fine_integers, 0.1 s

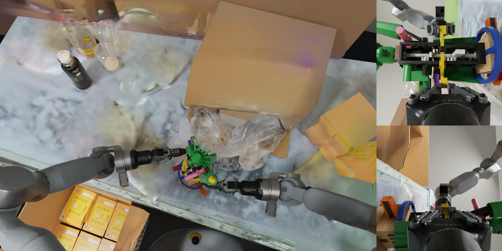R 303 -22 157, 12 99 -1, 1 1 100, 14. L 420 32 157, 12 -99 -2, -1 2 -100, 14. Camera 151 36 1158, 34 -1 -94, -4 -100 0
30309,-2236,15657,1360,21716,21518,1362,42030,3238,15715,-1377,21925,-21403,1364

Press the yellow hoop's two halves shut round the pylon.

30625,-2155,15659,1342,21484,21572,0,41924,2973,15697,-1256,21770,-21613,0
